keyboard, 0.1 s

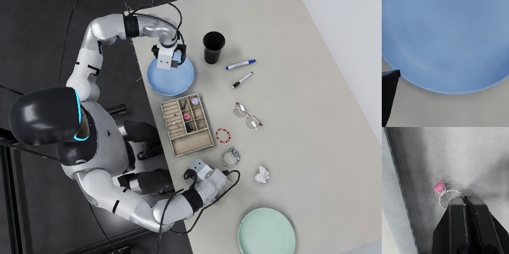R 71 897 32, -2 100 -2, 69 3 72, 2. L -76 801 478, -1 100 0, -99 -1 16, 83. Camera 913, 0 97 26, 100 0 0

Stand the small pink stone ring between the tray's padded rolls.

R> e7 x2
